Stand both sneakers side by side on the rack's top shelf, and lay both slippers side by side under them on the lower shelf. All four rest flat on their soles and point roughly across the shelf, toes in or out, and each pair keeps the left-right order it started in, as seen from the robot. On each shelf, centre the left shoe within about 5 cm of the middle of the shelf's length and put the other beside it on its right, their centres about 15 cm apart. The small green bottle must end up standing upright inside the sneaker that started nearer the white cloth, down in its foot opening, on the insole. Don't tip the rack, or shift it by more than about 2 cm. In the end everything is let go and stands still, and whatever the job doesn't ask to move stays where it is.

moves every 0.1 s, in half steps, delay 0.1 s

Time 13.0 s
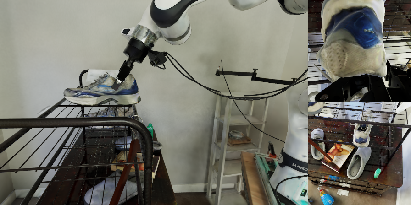C516 R467533397453586478522487403015e610452385

R472514495502502506490
R472514495502502506490
R474512494502502506490
R474508494502502506490
R474502494503502508490
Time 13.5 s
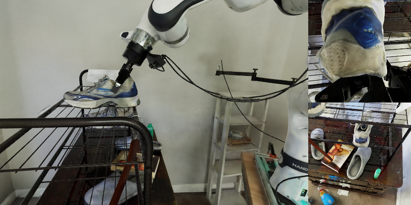C516 R466536397454586478521487403015e608452386

R477502495502502506490
R477502495502502506490
R477502495502500506490
R479502495
R485500496
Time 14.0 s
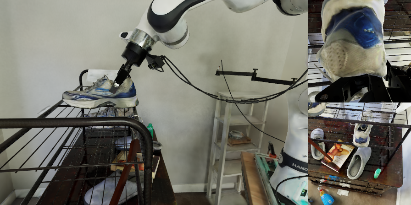C516 R465536397452585480521488403015e608452386

R490500497
R494498499
hold
hold
hold
